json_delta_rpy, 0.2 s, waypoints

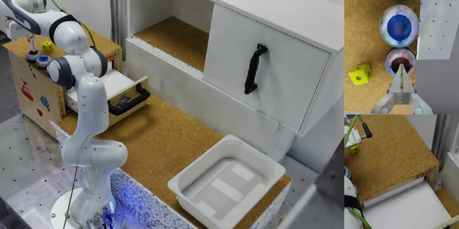R 158 597 290, -2 -1 -100, -100 -1 2, 0. Camera -614 -856 1267, 59 47 -66, 66 -75 6

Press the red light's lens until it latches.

{"arm": {"position": {"x": 1.0, "y": 0.2, "z": -13.5}, "rotation": {"roll": 0.3, "pitch": -1.1, "yaw": -0.9}}}
